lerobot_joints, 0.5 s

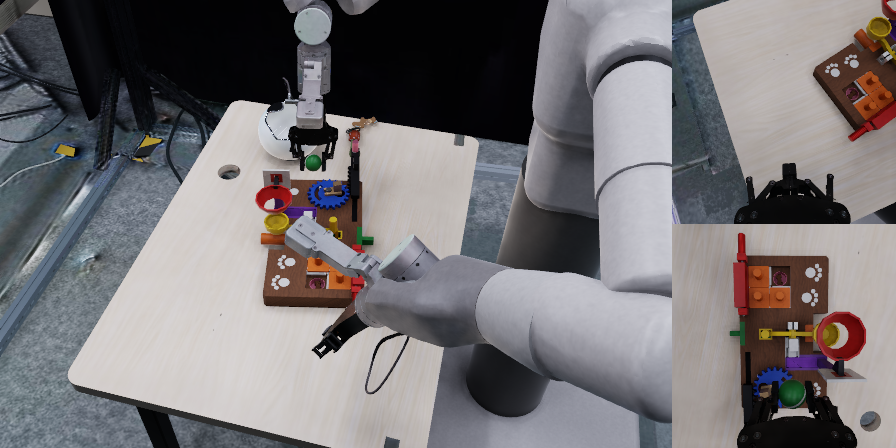R joints 72 27 -95 -76 19 28 57, 435 -57 158, -5 30 -95, 98 22 1, 32. L joints -45 91 89 -126 -84 21 21, 311 299 151, 47 -18 -86, -34 -94 0, 0. Camera 167 853 984, 17 -67 -72, -97 -24 0
{"right_j1.pos": 72.3, "right_j2.pos": 26.7, "right_j3.pos": -95.3, "right_j4.pos": -75.6, "right_j5.pos": 19.4, "right_j6.pos": 27.6, "right_j7.pos": 57.3, "right_grip.pos": 45, "left_j1.pos": -45.0, "left_j2.pos": 91.2, "left_j3.pos": 89.3, "left_j4.pos": -125.9, "left_j5.pos": -84.1, "left_j6.pos": 21.1, "left_j7.pos": 21.0, "left_grip.pos": 0}

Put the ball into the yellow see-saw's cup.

{"right_j1.pos": 70.7, "right_j2.pos": 19.2, "right_j3.pos": -91.1, "right_j4.pos": -66.1, "right_j5.pos": 23.6, "right_j6.pos": 31.0, "right_j7.pos": 55.0, "right_grip.pos": 0, "left_j1.pos": -45.0, "left_j2.pos": 91.2, "left_j3.pos": 89.3, "left_j4.pos": -125.9, "left_j5.pos": -84.1, "left_j6.pos": 21.1, "left_j7.pos": 21.0, "left_grip.pos": 0}
